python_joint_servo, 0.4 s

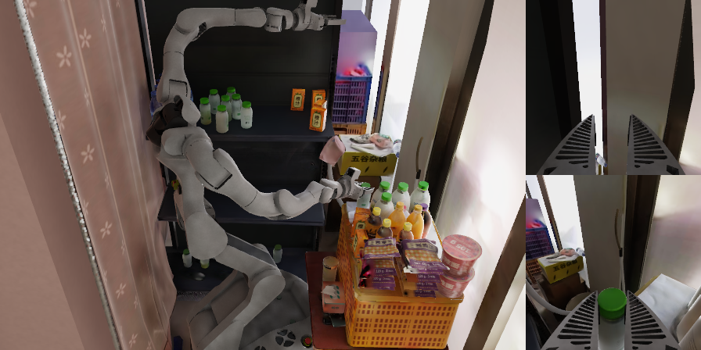R joints -45 -10 -51 -53 41 -11 -11, 801 27 422, 85 33 -41, 36 -93 0, 44. L joints -77 45 154 -92 -137 7 29, 782 381 1086, 97 17 -16, 17 -98 0, 58. Camera -281 -1383 1661, 31 77 -56, 93 -37 0
right.servo_j([-0.781, -0.168, -0.896, -0.921, 0.710, -0.193, -0.185])
right.gripper.move(0.044)
left.servo_j([-1.345, 0.781, 2.691, -1.600, -2.388, 0.121, 0.514])
left.gripper.move(0.058)

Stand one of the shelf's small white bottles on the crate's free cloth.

right.servo_j([-0.778, -0.160, -0.898, -0.901, 0.707, -0.177, -0.177])
right.gripper.move(0.000)
left.gripper.move(0.059)
